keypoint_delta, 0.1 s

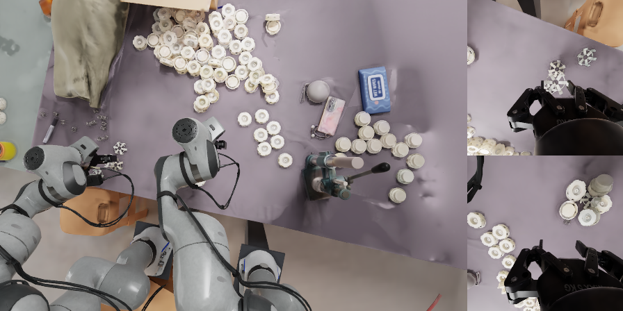R -150 897 45, 3 100 -7, -100 3 6, 80. L -606 931 -12, -1 100 -3, -100 -1 -9, 61. Camera 1025, -6 100 1, 100 6 0

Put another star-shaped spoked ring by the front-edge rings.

R452504446512496524504503498 L441513507539500498455500503
